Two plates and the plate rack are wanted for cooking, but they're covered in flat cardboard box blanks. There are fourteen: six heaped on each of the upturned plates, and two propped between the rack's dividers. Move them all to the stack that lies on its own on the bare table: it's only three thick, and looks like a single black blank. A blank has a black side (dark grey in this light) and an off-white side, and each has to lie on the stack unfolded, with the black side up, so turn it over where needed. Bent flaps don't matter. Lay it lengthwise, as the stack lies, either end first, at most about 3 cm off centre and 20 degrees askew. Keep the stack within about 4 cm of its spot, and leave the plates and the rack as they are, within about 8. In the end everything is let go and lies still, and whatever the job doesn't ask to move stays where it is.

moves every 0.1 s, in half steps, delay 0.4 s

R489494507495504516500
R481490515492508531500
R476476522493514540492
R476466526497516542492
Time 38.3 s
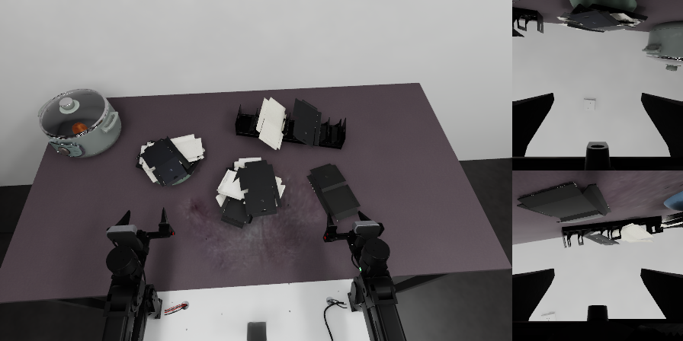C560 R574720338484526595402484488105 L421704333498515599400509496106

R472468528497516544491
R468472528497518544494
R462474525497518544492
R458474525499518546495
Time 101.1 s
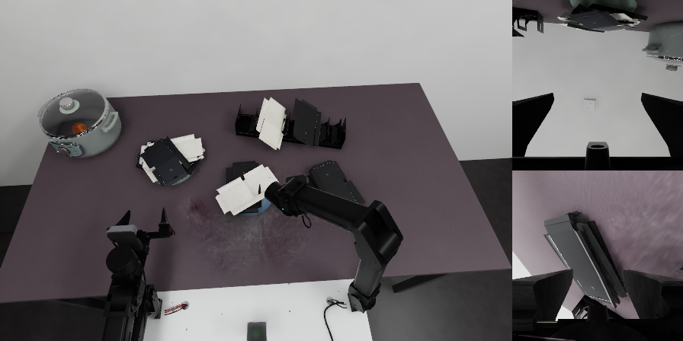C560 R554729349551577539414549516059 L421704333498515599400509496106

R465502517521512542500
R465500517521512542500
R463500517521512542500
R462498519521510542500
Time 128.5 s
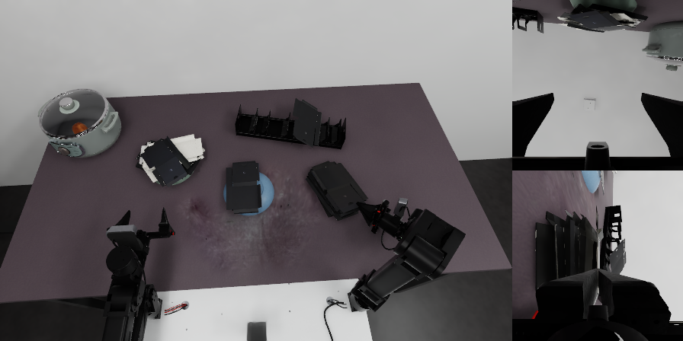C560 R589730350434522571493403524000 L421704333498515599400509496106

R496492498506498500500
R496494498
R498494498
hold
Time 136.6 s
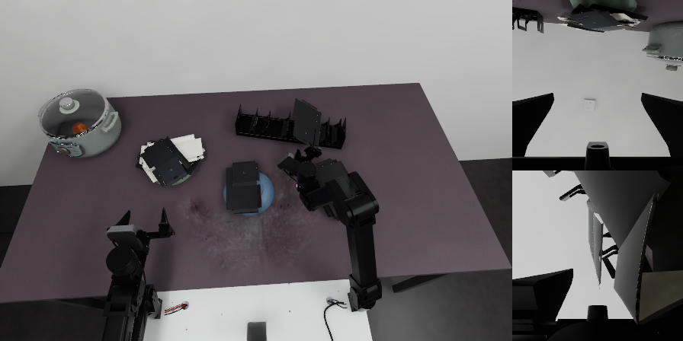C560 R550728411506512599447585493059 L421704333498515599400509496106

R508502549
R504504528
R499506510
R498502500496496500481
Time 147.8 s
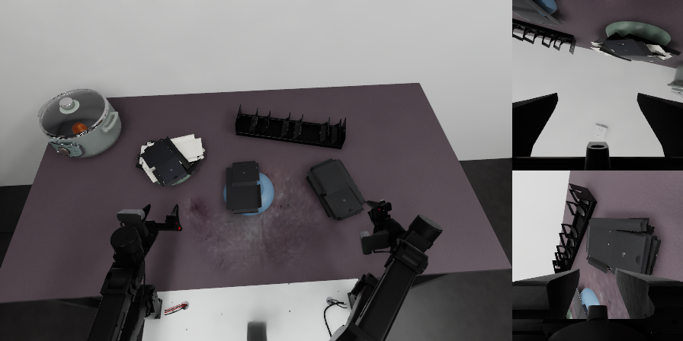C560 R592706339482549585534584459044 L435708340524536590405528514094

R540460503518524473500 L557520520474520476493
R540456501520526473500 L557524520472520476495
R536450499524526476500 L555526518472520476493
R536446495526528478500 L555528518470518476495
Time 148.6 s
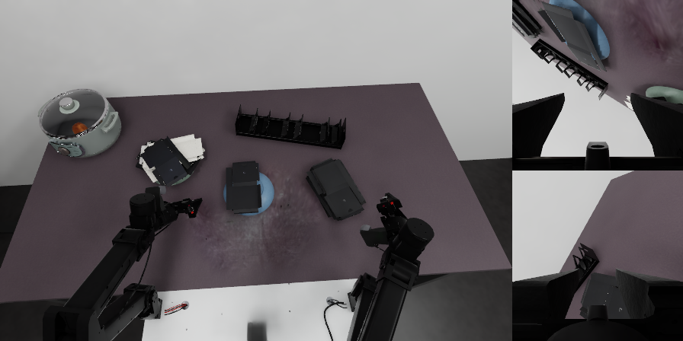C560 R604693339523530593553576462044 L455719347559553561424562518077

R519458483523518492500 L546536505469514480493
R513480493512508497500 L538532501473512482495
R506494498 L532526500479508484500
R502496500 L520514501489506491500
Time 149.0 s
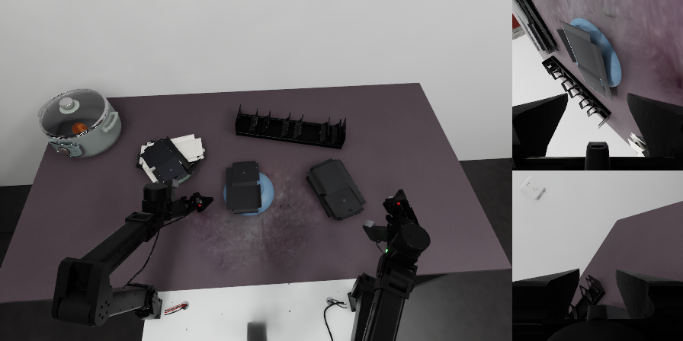C560 R609682336539511591556576467044 L464726350572556542435576510069

R500496500 L516512501490504493495
R502496500 L514514501490504493495
R502496500 L516516497488504493500
L514512499490504493500
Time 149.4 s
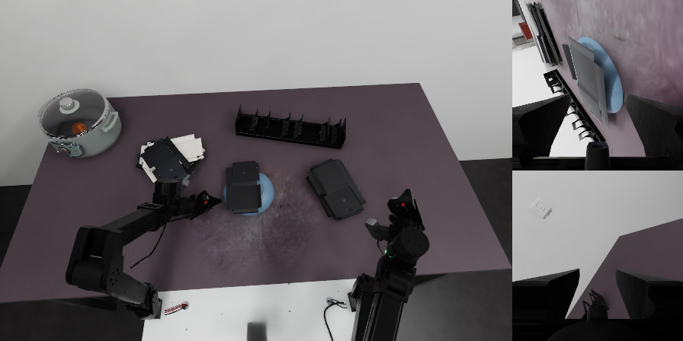C560 R610680335543507590556576467044 L470732350578554530443582501065

L512510499490504493500
L512512499490504493500
L512512497490504495500
L510510497494504496500
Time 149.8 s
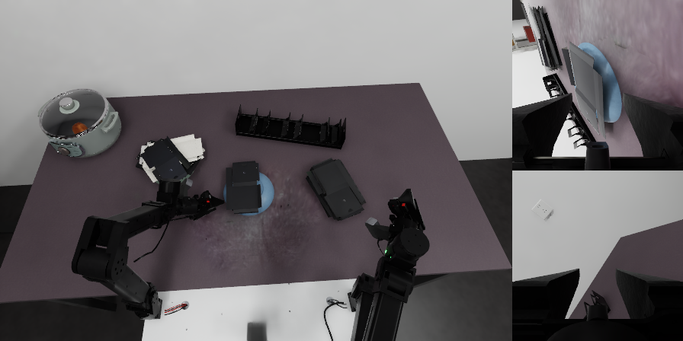C560 R610679335543505590556576469044 L472735350581553525446584497061

L506506498
L504504498
hold
hold
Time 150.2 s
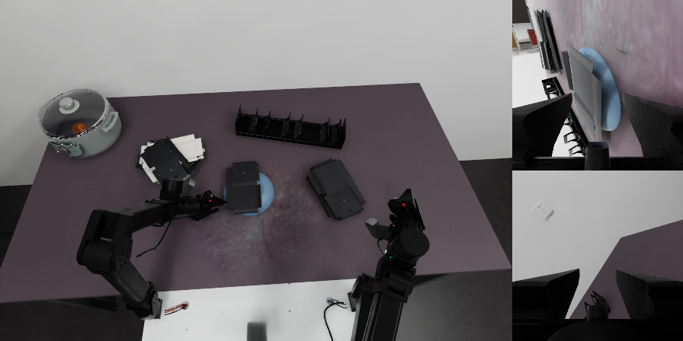C560 R610679335543505590556577469044 L474736350583552521448585494061

L520502501
L540502503
L550500508
L547500514
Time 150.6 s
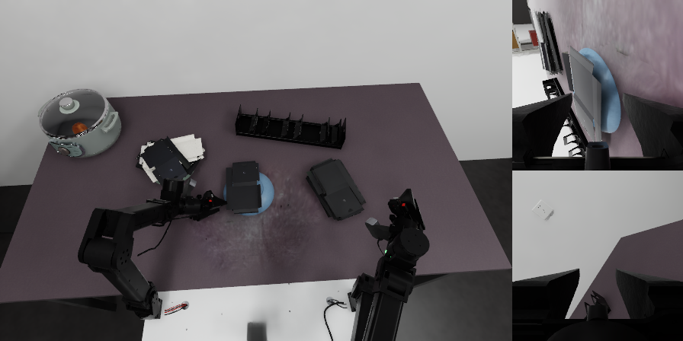C560 R610679335543505590556577469044 L474737350583552521448585494061

L525500512
L508502507
L496498504498498496479
L492490503499498490479
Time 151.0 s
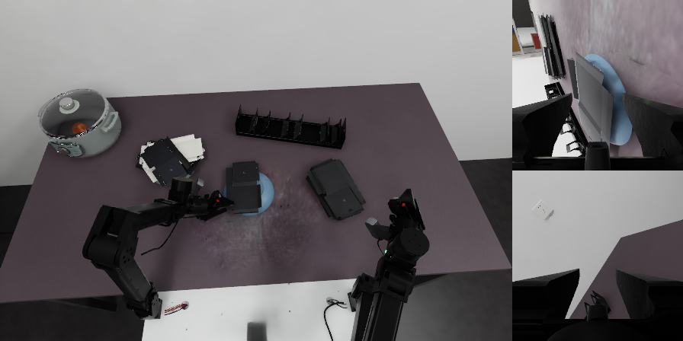C560 R610679335543505590556577469044 L483736350584551519449586494061

L490486501499498484468
L490486499501500484478
L490482497501500484468
L488482497501500484478
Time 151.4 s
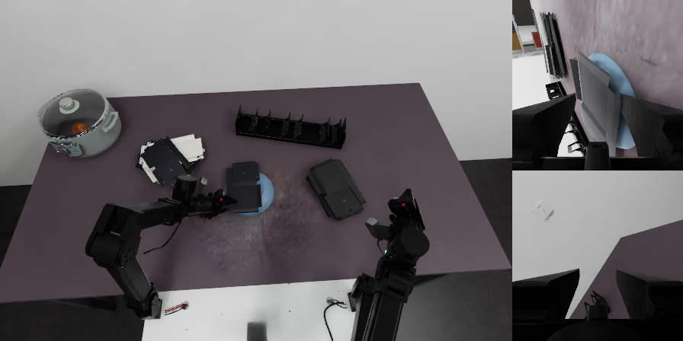C560 R610679335543505590556577469044 L483735351585549520451587493042

L492490497501502488492
L498496498
L500484498
L500470498
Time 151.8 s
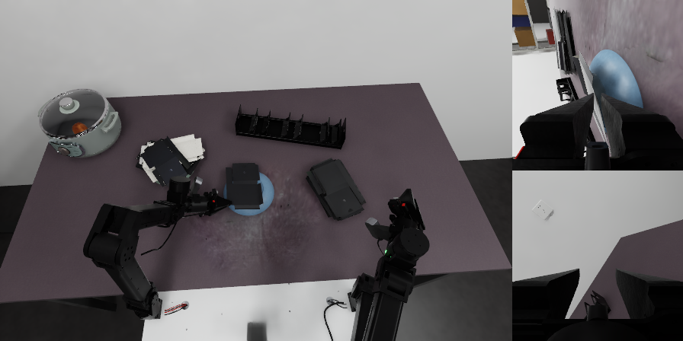C560 R610679335543505590556577469044 L481732351589540521461592493001

L500462498
L500462496
L500478496
L500494496
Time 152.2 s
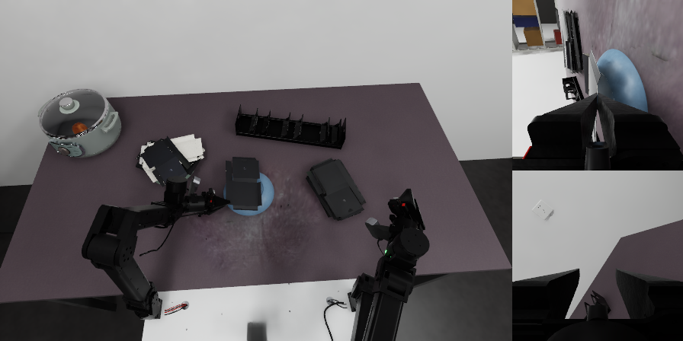C560 R610679335543505590556577469044 L481729351590538521463593494001

L500502496
L500502498
hold
hold
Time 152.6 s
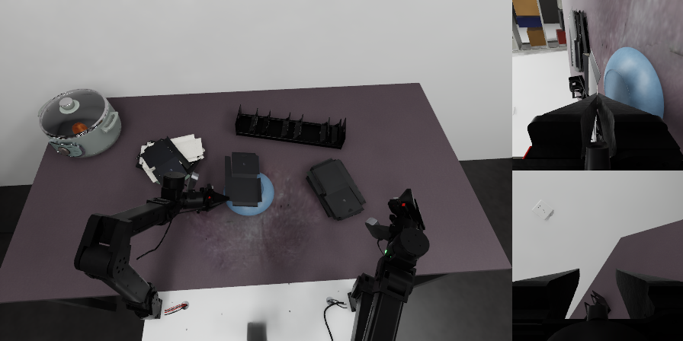C560 R610679335543505590556577469044 L481724351590537521463593494001

L528490500510496503500
L556478504520494503500
L562472509524492504500
L559478514518488503500
L563484515512486501500
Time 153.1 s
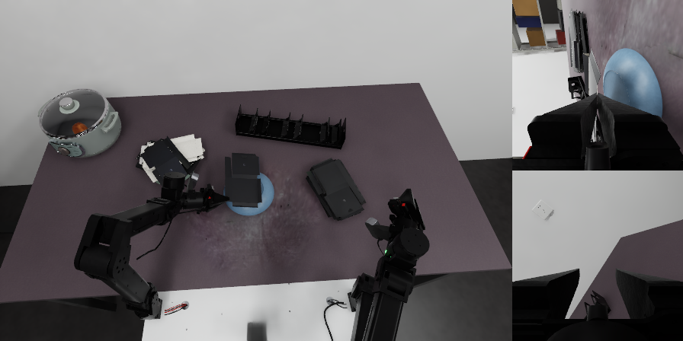C560 R610679335543505590556577469044 L482724351590538522462592495001

L571484515510486501500
L573480518508486499500
L571482519506484496500
L571484517504484496500
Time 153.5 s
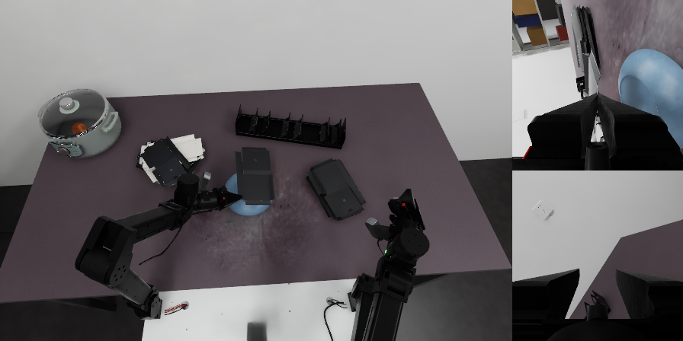C560 R610679335543505590556577469044 L495720351588537529460592504001

L571486517502486496500
L573486516500486496500
L573488516500486496500
L571492513500486496500
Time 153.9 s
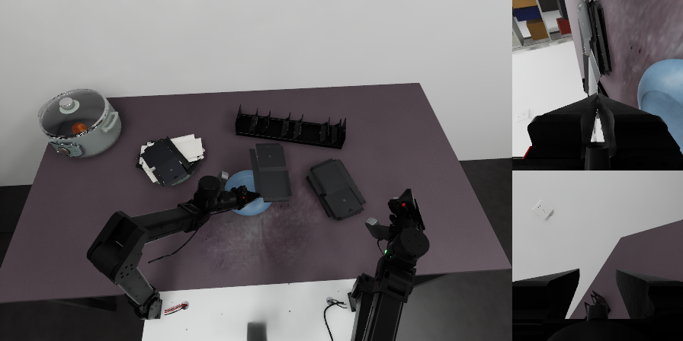C560 R610679335543505590556577469044 L510717352587535535461592505001

L571496511498488496500
L571498511498488496500
L572498507498488496500
L572502503496488498500
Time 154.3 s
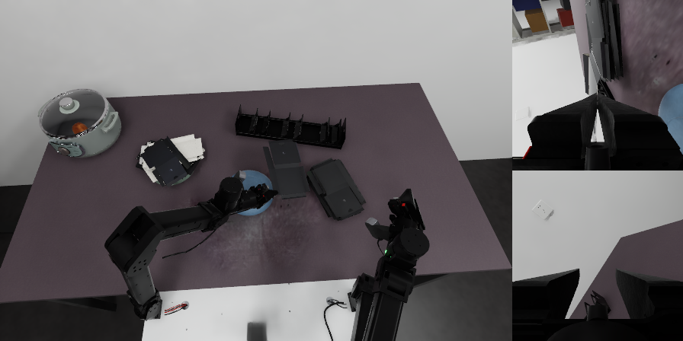C560 R610679335543505590556577469044 L525715353586533540463593503001

L572506501496490498500
L570508499496490498500
L569512495496488498500
L569510493496488498500
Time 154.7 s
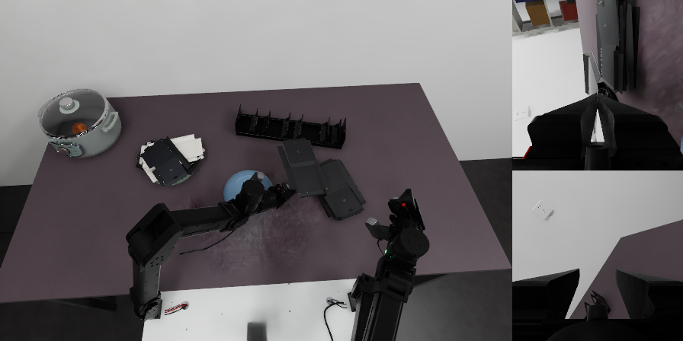C560 R610679335543505590556577469044 L540715353585532543465594500001

L571512491496490500500
L569514493496490500500
L567516491496490500500
L561528489496490502500
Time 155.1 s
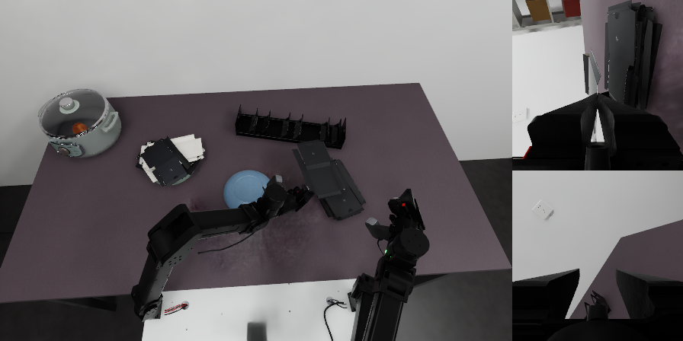C560 R610679335543505590556577469044 L555716351584531546467594497001

L549536490496492502500
L537538493496492502500
L524530498498492502500
L508528503500494502500
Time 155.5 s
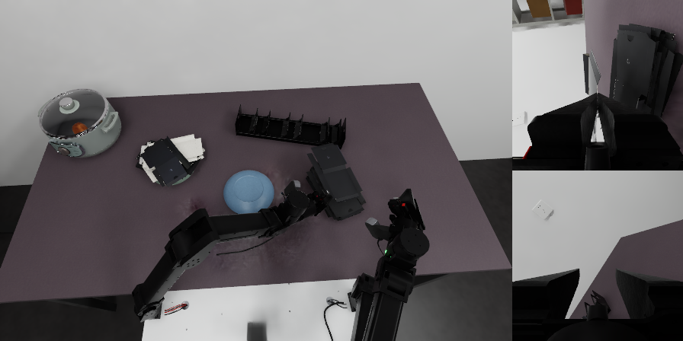C560 R610679335543505590556577469044 L569717348582530548469595494001

L498530504
L496530506
L494530504
L494526504
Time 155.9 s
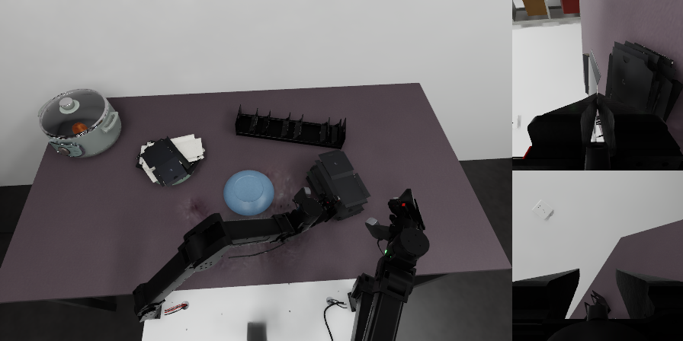C560 R610679335543505590556577469044 L575722346581532549468594492001

L496524506
L496524506
L494526504
L494520506
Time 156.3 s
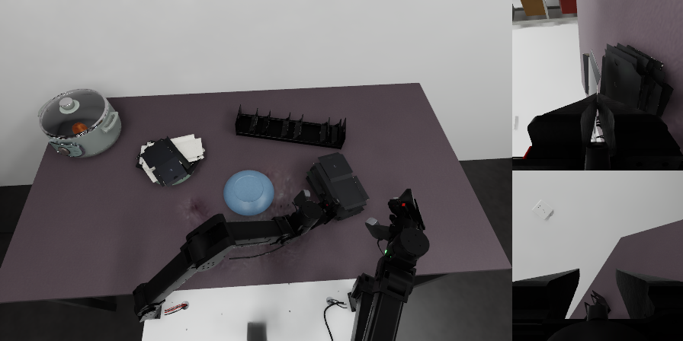C560 R610679335543505590556577469044 L574726345581532549468594492001

L496514506
L496510506
L496510506
L496510506
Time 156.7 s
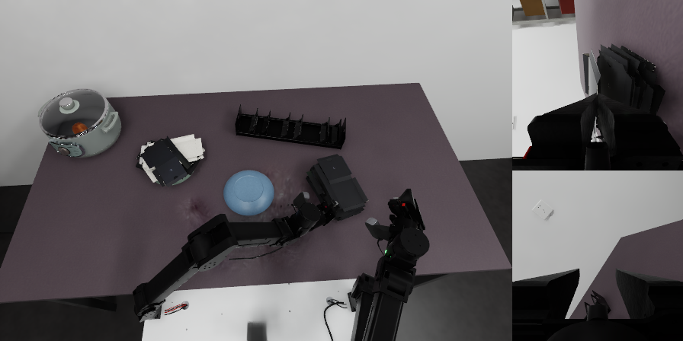C560 R610679335543505590556577469044 L574729345581532549468594492001

L496510504
L496510504
L498506504
hold
hold
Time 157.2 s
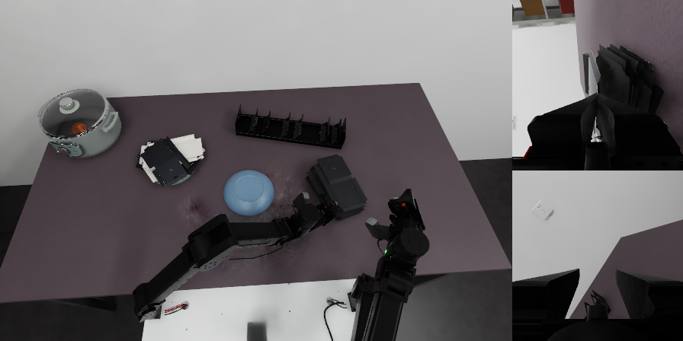C560 R610679335543505590556577469044 L574729345581532550468594492001

hold
hold
L500498500493500514537
L500496500488498529537
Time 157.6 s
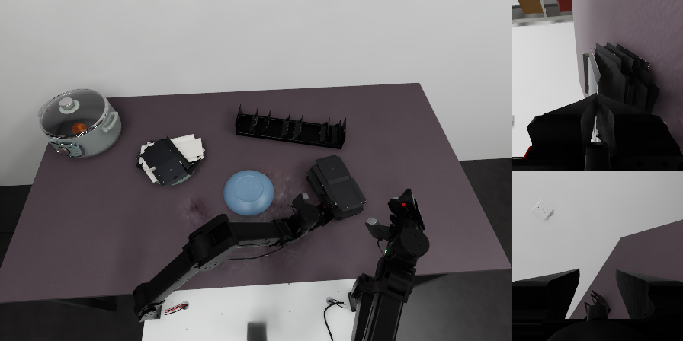C560 R610679335543505590556577469044 L574730346580532550468594491001

L483496493490498525526
L465496487495498516508
L473502488498500506500
L477476488
L475442486
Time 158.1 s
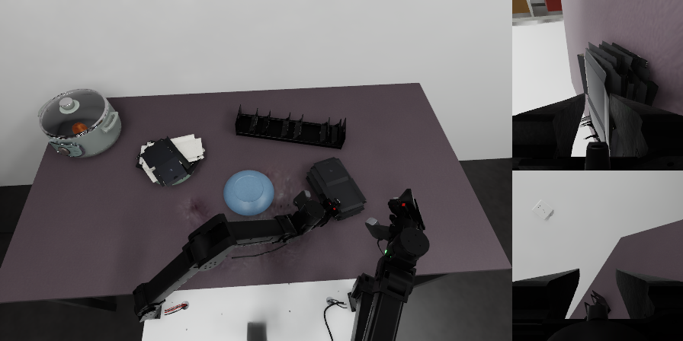C560 R610679335543505590556577469044 L573729346576543549458590487035

L483448489
L494476494
L496510494498502506500
L496512496498500506500
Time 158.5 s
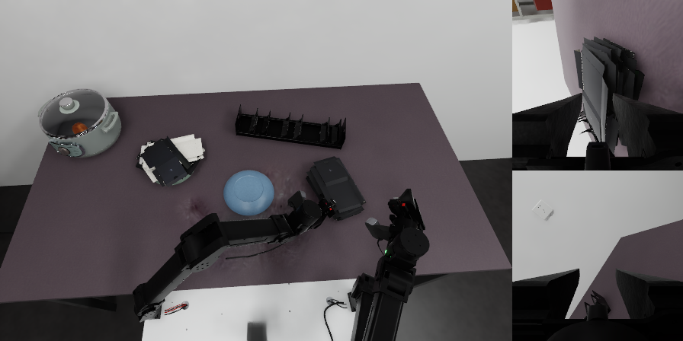C560 R610679335543505590556577469044 L567725344574545549455588486037

L498506496
L500504498
hold
hold
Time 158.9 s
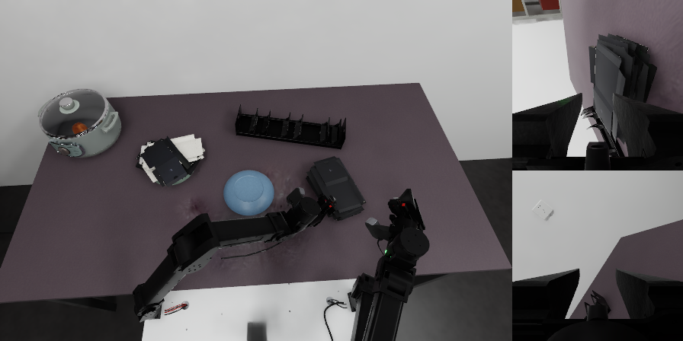C560 R610679335543505590556577469044 L567722344575545549456589486037

hold
hold
hold
hold
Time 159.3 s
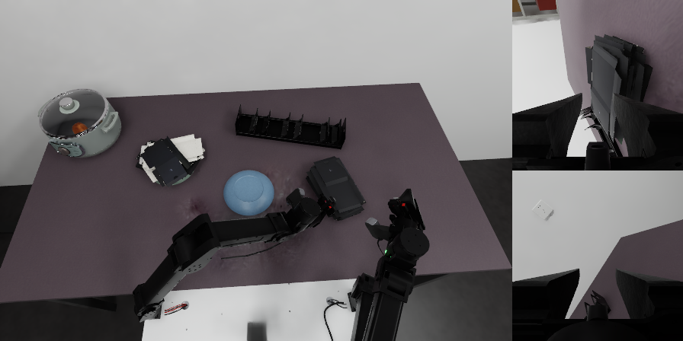C560 R610679335543505590556577469044 L566722343574546549455588486037

hold
R496478494 L469498506498494498517
R493454487 L441494510496488494517
R491440483 L427488517497484492510
R498492496 L424482522499482488508
R505542508 L424486518499482490507
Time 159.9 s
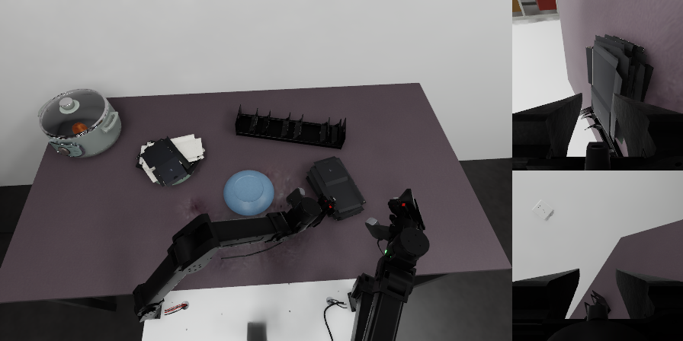C560 R610678335543506590556577468044 L565723343574546549455588485044

R509564515 L425490516499482490500
R505530508 L425490516499484490500
L425490516499484490500
R500490498 L425490516499482490500
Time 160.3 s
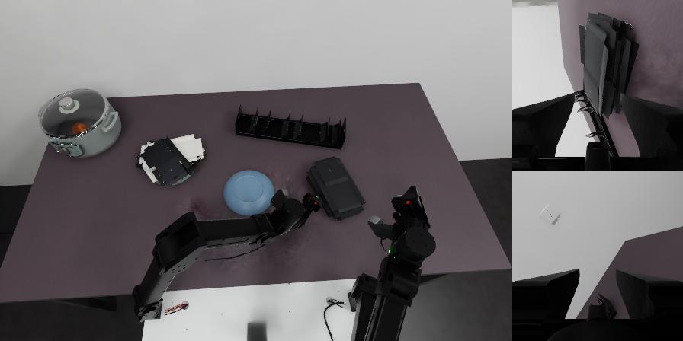C560 R610676334543506590556577468044 L550722345570545556460589479059

R502496498 L425490514497482490500
L423492514497484488500
L423494514499484490500
L425496514499484490500
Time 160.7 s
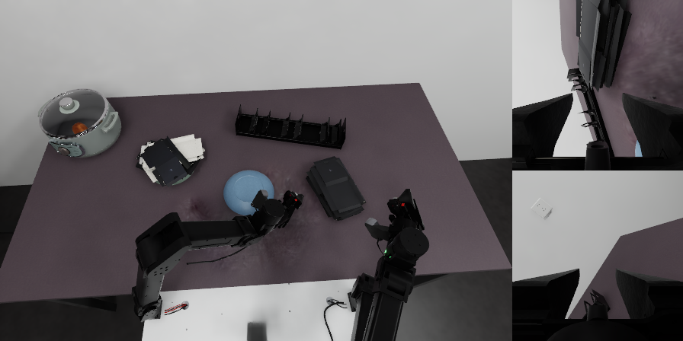C560 R610680335543506590556577469044 L536721348566542562466590474059

L425494512499484490500
L425496514497482490500
L423496512497482490500
L423498512499484490500
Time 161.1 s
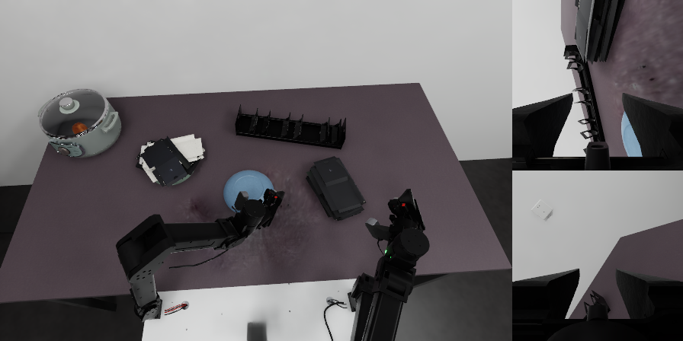C560 R610680335543505590556577468044 L521721351561541568474591469059

L423500512499484490500
L425500512499484490500
L427500511499486490500
L427500511497486490500
